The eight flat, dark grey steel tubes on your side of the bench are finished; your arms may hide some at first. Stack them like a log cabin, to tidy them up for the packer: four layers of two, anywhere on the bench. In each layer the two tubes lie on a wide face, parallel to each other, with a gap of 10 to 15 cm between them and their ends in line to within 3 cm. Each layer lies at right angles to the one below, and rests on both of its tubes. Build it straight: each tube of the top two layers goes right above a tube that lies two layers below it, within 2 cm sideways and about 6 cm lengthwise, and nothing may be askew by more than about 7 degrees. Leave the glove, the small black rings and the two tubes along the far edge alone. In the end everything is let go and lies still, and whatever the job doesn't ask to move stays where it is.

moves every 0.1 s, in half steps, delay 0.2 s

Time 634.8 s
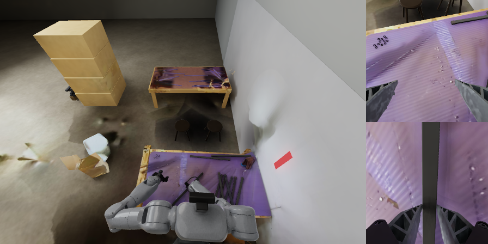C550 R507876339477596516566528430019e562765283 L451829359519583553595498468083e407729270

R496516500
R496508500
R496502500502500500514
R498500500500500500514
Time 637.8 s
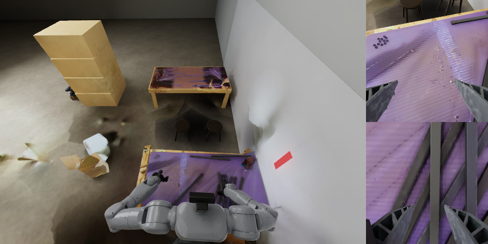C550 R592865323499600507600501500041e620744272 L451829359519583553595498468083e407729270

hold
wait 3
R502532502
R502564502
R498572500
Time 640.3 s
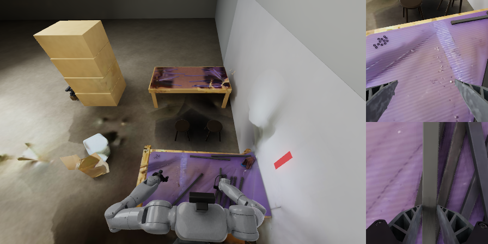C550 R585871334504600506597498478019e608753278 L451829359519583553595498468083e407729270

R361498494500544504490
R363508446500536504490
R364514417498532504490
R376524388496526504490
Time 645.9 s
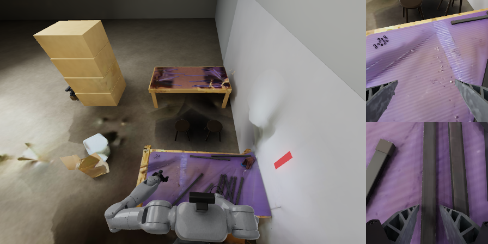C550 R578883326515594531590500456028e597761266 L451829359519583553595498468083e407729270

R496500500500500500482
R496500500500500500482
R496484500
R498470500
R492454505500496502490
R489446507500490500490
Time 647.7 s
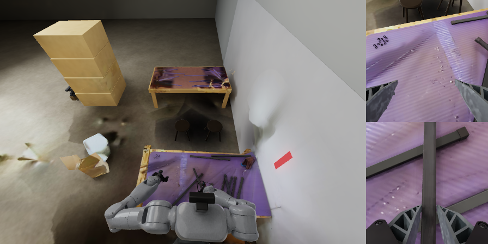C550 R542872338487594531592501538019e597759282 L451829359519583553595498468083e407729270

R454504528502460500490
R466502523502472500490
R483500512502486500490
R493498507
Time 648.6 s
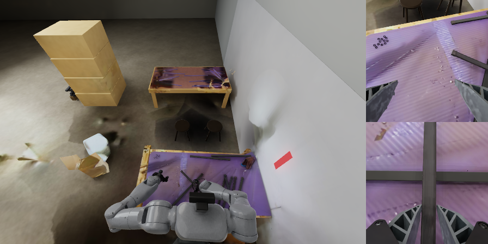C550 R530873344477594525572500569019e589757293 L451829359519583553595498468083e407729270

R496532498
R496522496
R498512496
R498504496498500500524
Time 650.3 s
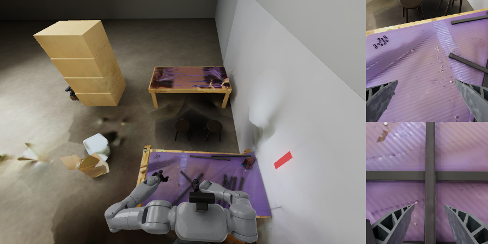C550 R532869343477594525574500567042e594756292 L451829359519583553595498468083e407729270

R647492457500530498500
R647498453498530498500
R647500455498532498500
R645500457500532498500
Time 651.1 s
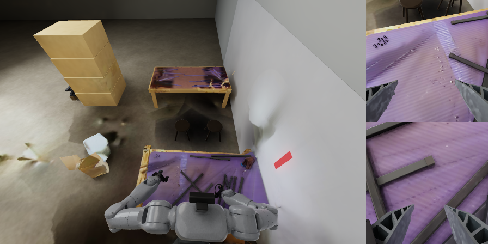C550 R583865329488594533595501531042e622742272 L451829359519583553595498468083e407729270

R625502461498526496500
R590500472498520498500
R567500482500514498500
R531500491500506500500
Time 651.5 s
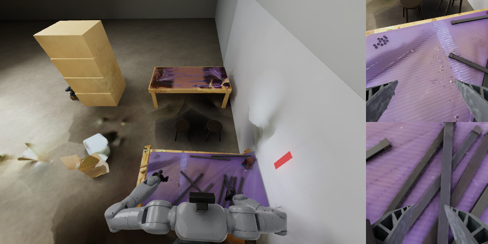C550 R607865321495594534599500513042e627736266 L451829359519583553595498468083e407729270

R514500497
hold
hold
hold
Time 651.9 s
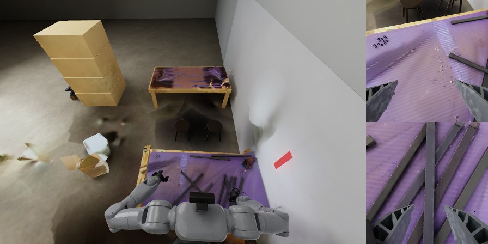C550 R613865319497594534600500509042e627735266 L451829359519583553595498468083e407729270

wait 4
R502532500
R502564500
R494574499
R488568499
R490546501
R490526501
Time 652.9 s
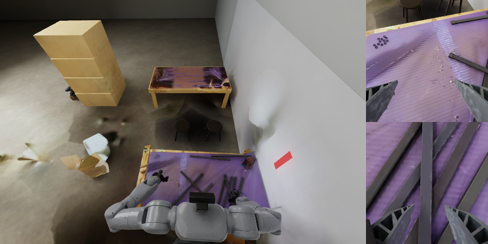C550 R615875319498594534600500508042e622742267 L451829359519583553595498468083e407729270

R492510501502500500460
R496504500502500500460
R496502498500500500472
R498502496498500500482
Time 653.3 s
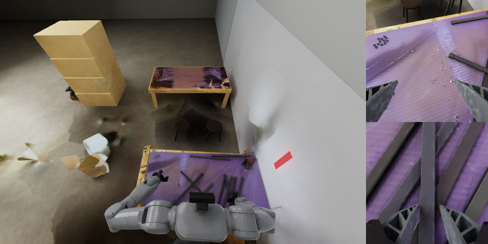C550 R614880320498594534600500508024e618747269 L451829359519583553595498468083e407729270

R498502496498500500482
R498502496500500500482
R498488496
R498474496
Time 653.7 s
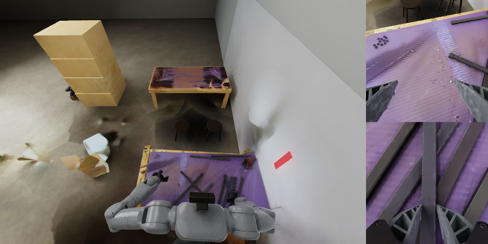C550 R614880320498594534600500508019e618747269 L451829359519583553595498468083e407729270

R486456499500496500490
R474446502
R430458502500488500490
R398474503500480500490
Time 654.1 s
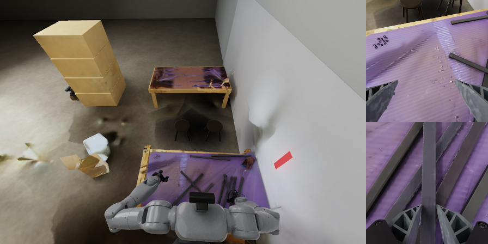C550 R611874319497594534600500509019e621743267 L451829359519583553595498468083e407729270

R370488501500476504490
R364492504502476504490
R360494504502476502490
R358496504500478502490
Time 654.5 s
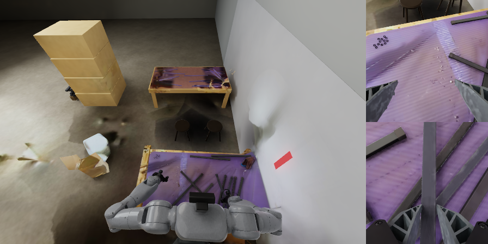C550 R593870319494594533598499522019e622742267 L451829359519583553595498468083e407729270

R354496507500478504490
R354496509502476504490
R356496506502476504490
R356498506500476504490
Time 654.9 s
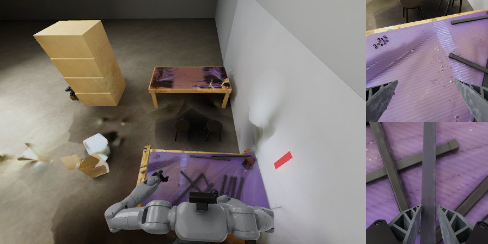C550 R567870319489594531593499537019e615749270 L451829359519583553595498468083e407729270

R356500506500476504490
R358500508502478502490
R358504506502478502490
R354504505502476502490
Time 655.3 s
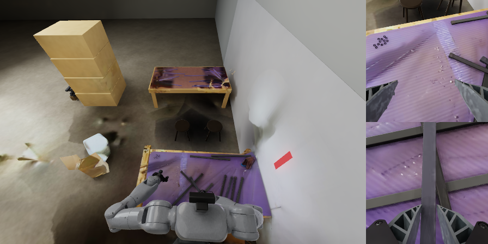C550 R541870319483594528585500552019e604756275 L451829359519583553595498468083e407729270

R366506506502478502490
R374506507500480504490
R408506506500484502490
R430502506502490502490
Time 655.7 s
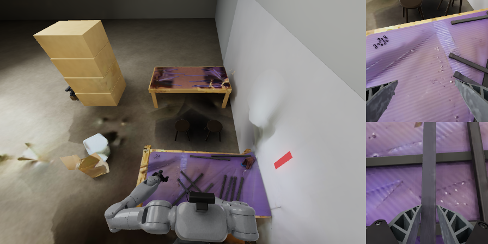C550 R516872319479594526577500564019e588762280 L451829359519583553595498468083e407729270

R464500503
R482498502
R494498503
R496498502
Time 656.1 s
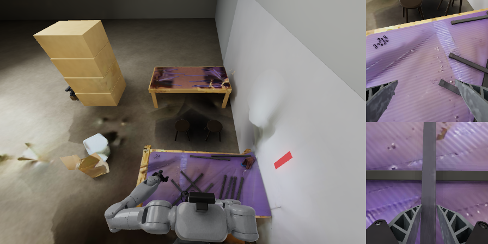C550 R505873320477594524573500568019e579764283 L451829359519583553595498468083e407729270

R494498503
R496498502
R496498502
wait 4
R498514500
R498530502
R498534502
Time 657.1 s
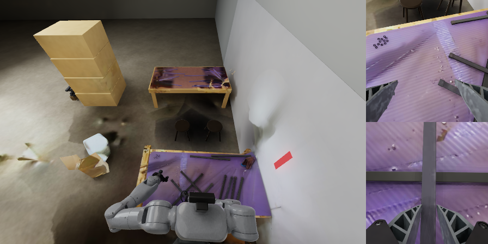C550 R505873320477594525573500569019e578764283 L451829359519583553595498468083e407729270

R498530502
R498520500
R500512500
R500504500500500500524
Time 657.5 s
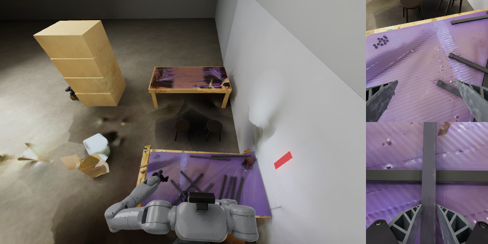C550 R504879320476594525573500569019e573764283 L451829359519583553595498468083e407729270

R500502500500500500523
R502502498500500500519
hold
R504502498
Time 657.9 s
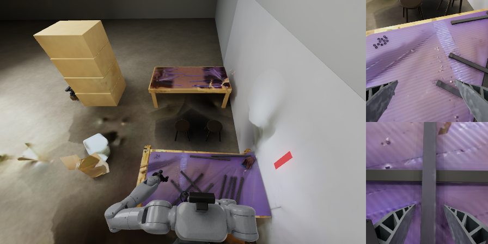C550 R504880321476594525573500569040e572765283 L451829359519583553595498468083e407729270

R504502498
hold
R504486498
R502472498
R516452503498506500500
R532440503496512500500
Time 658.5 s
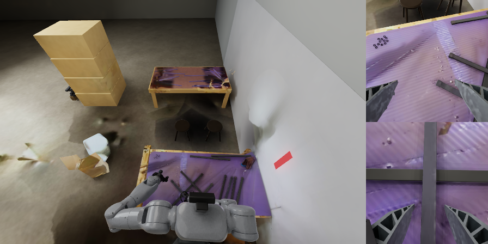C550 R504878320476594525572500569041e574764283 L451829359519583553595498468083e407729270

R577456505494528499500
R611474504490542497500
R637490502488550495500
R639494504488552497500
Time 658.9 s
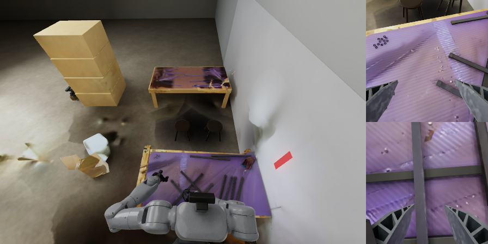C550 R510869321478594525578502562041e584763281 L451829359519583553595498468083e407729270

R641498504488552497500
R641500504488552497500
R641500504488552497500
R643500506488552495500
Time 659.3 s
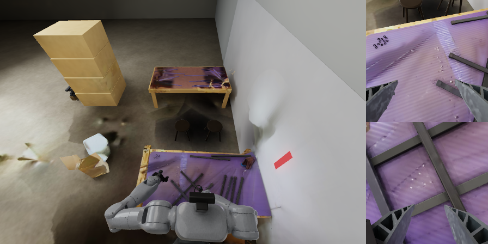C550 R539867322489597521597505526041e599760272 L451829359519583553595498468083e407729270

R641500506488552495500
R639500506488552495500
R631500505490548495500
R623500505490544495500
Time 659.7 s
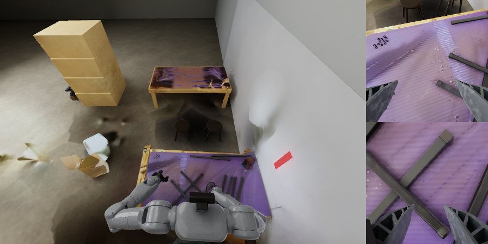C550 R565867323497599514599505488041e607755266 L451829359519583553595498468083e407729270

R591500502492532497500
R566500502496522496500
R532500499498512498500
R516500499
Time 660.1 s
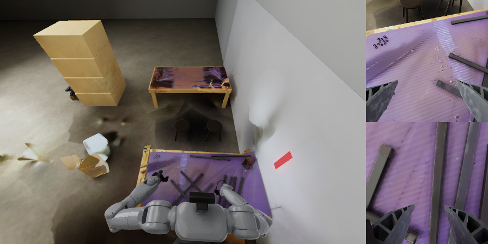C550 R584867324502600508593501464041e611753265 L451829359519583553595498468083e407729270

hold
hold
hold
hold
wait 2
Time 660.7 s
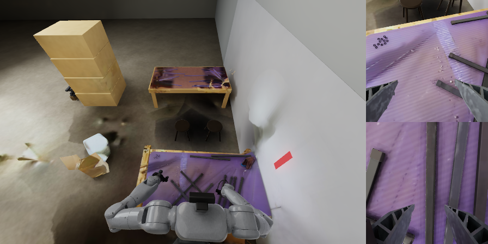C550 R588867323503600507591500459041e611752265 L451829359519583553595498468083e407729270

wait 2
R500532500490500503500
R500564498483500508500
R494572505485500509500
R491564507489500507500
R491540507494500503500
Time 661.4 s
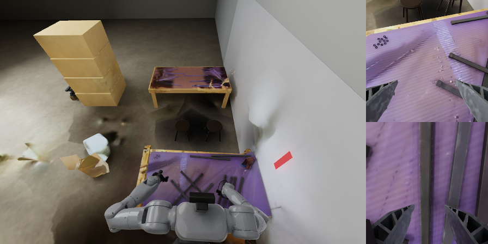C550 R590875322500600499591500459041e607755269 L451829359519583553595498468083e407729270

R489520507
R490508505500498502460
R494502503500498500460
R494500505500498500473
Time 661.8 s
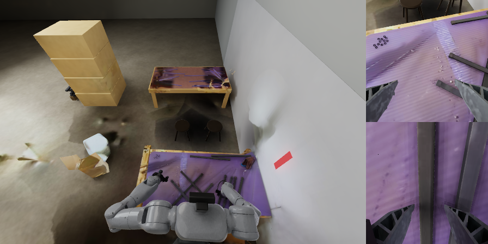C550 R589883322498600495591500458035e601758276 L451829359519583553595498468083e407729270

R492500505502498502482
R492500505502498502482
R494500503500500500482
R496484500
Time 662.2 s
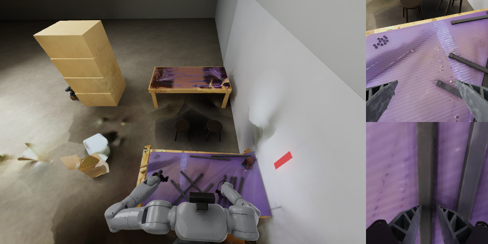C550 R589883323498600495591500459019e601758276 L451829359519583553595498468083e407729270

R496470502
R498444504
R500426504
R455430532504506504490
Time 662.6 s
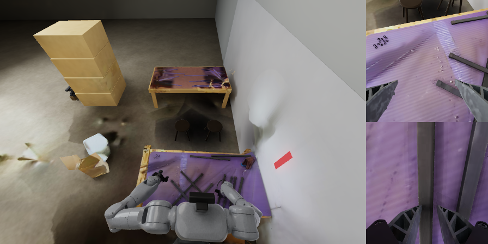C550 R588879323498600495591499459019e602757275 L451829359519583553595498468083e407729270

R414446556505512506490
R372466569505516508490
R356478573507516507490
R349488563507516509490
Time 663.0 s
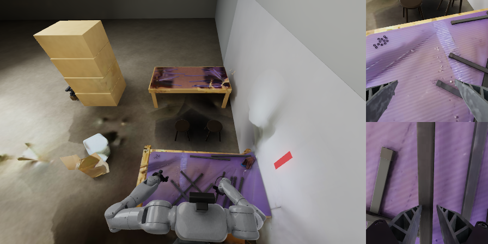C550 R578867329497600495588500453019e603757272 L451829359519583553595498468083e407729270

R352492551505518510490
R352496535505518510490
R350498525505516510490
R350506509505516508490
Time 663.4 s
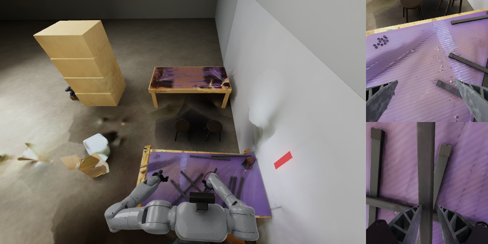C550 R551865340493600500581506442019e588762279 L451829359519583553595498468083e407729270

R352508503505516508490
R361512490503514508490
R374514485503512508490
R406514484503510506490
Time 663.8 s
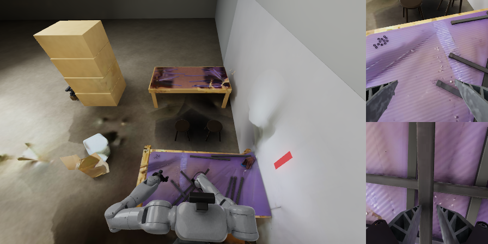C550 R524867342489599505573511433019e571765282 L451829359519583553595498468083e407729270

R433512486502506504490
R465506493
R484500499
R496498504
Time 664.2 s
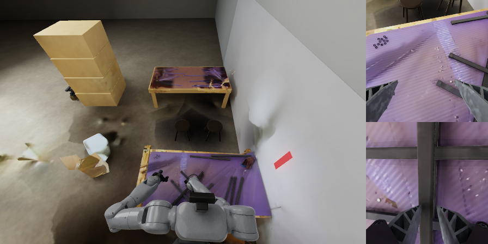C550 R508870339486599507568514429019e560764283 L451829359519583553595498468083e407729270

R498498504
R498498504
hold
hold
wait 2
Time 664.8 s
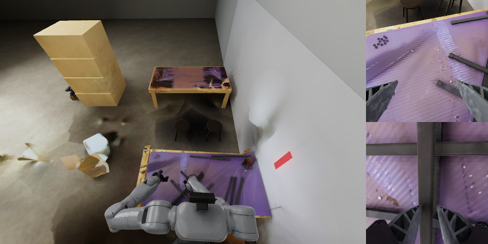C550 R507870339486599507568515429019e558764283 L451829359519583553595498468083e407729270

hold
R500514500
R500530500
R502534496
R500530498
R498518500
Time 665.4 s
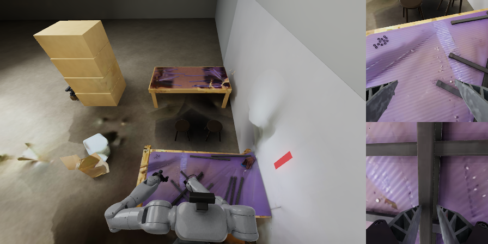C550 R507874339486599508568515428019e557763285 L451829359519583553595498468083e407729270

R500510498
R498504498498500500514
R500502498498500500514
R500500500500500500511
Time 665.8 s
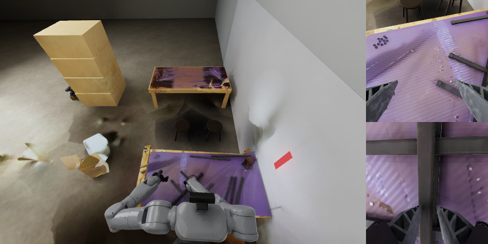C550 R507877339486599507568515429020e553761288 L451829359519583553595498468083e407729270

hold
hold
R504502496
R504502498
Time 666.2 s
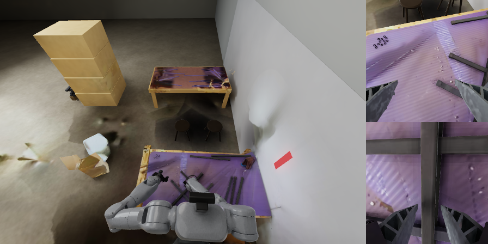C550 R507877340486599507568515429032e553761289 L451829359519583553595498468083e407729270

R502488498
R502472500
R518460496500498500510
R538454493500498498510
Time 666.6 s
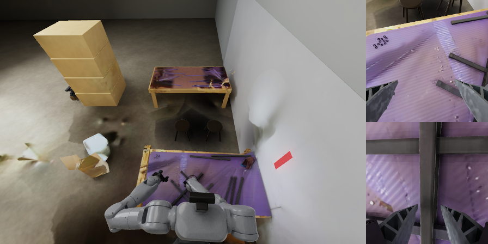C550 R507875339486599507569515429032e555762287 L451829359519583553595498468083e407729270

R579468485500494496507
R609482479501490494500
R636496474501490492500
R638500472499490492500
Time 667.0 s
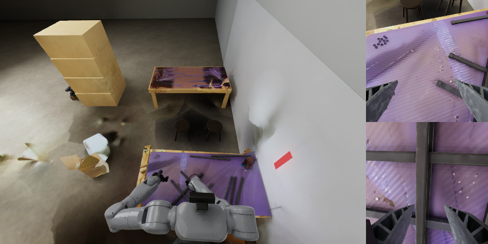C550 R512867338486599507571514431041e565765280 L451829359519583553595498468083e407729270

R642500474499490490500
R640500474499490490500
R640500474499490490500
R638502474501488490500
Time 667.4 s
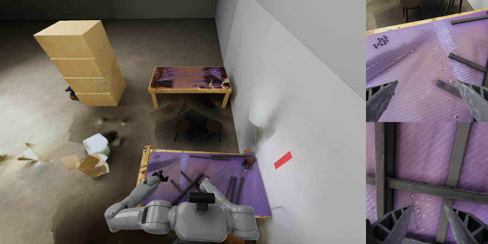C550 R541866333491599506577510437042e585765272 L451829359519583553595498468083e407729270

R638502474501488490500
R640502472499488490500
R640500474499490490500
R640500474501490490500
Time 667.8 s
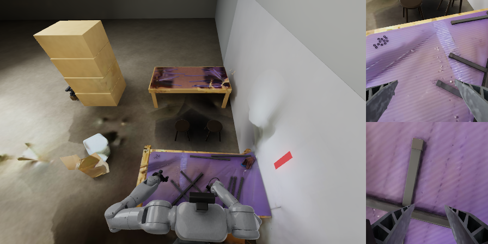C550 R567867328496600506583506444042e601759266 L451829359519583553595498468083e407729270

R628502477501490492500
R620504476499490492500
R591502482499494492500
R567502486497496494500
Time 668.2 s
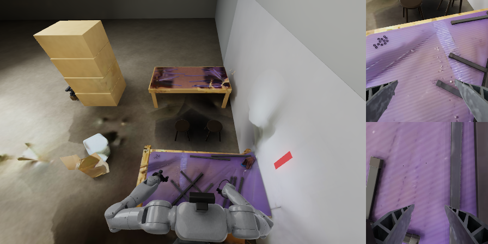C550 R591867324500600507587503450042e612752263 L451829359519583553595498468083e407729270

R530502493
R514500497
hold
hold
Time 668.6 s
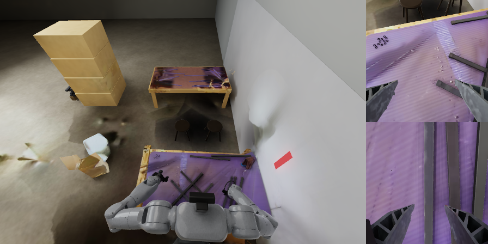C550 R602868321503600506588500452042e616749263 L451829359519583553595498468083e407729270

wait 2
R500532500
R500564498
R494574497500500500500
R490566501
R490542503
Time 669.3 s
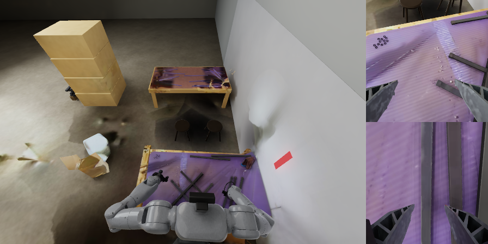C550 R603875321503600506588500453042e612752266 L451829359519583553595498468083e407729270

R492522503
R494508505500500500460
R498504502500500500460
R496502502500500500472
